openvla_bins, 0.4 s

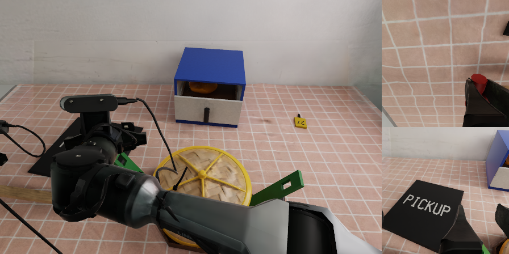R -162 6 487, -11 -26 96, 99 -7 10, 46. L -484 119 539, -8 81 58, 99 13 -4, 20. Camera 510, 1 -74 -67

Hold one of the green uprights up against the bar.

128 128 128 128 128 128 118 128 128 128 128 128 128 0
